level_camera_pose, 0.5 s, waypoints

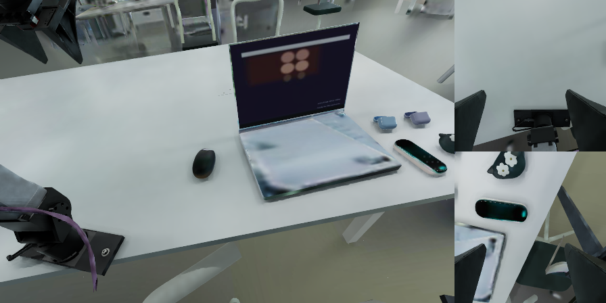R 519 228 320, 22 97 11, 46 -1 -89, 87. L -359 121 432, 8 90 43, 98 1 -21, 87. Camera 420, -7 71 70, 100 9 0
R630557330522597511546499411087 L410530358508590543598501479087

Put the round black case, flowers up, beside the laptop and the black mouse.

R632578343539592489477498403087
